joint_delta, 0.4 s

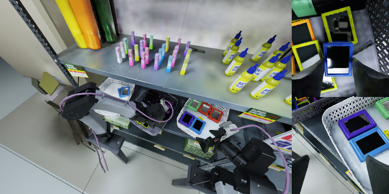R joints -2 13 23 -38 -42 -19, 163 -209 150, 67 65 -34, 70 -72 0, 87. L joints -58 84 41 -15 -16 -22, 196 64 29, 50 -28 -82, -51 -86 -2, 41. Camera -120 1 700, 58 22 -79, 35 -94 0

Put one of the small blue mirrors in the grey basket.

R488494484499479487499 L498498504498504497513
